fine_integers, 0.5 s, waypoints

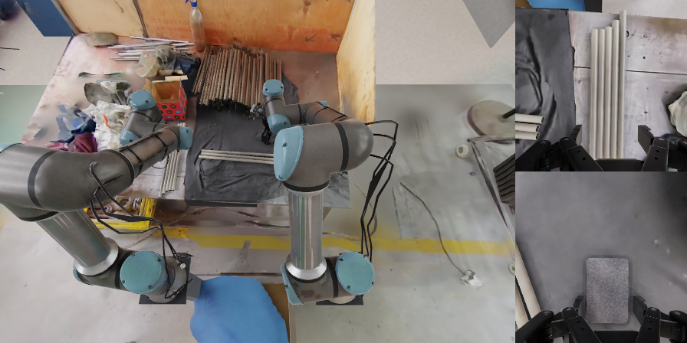R 620 -77 11, 0 0 -100, 92 -40 0, 70. L 515 358 65, 0 0 -100, 0 100 0, 76. Camera -108 -29 1061, 46 1 -89, 0 -100 -1
62026,-7652,1052,-26275,-17142,0,6960,51543,35790,6465,76,-31414,-61,7627

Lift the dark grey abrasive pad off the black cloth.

62092,-7641,759,-26281,-17151,-33,5606,51534,35791,6427,84,-31397,-66,7620
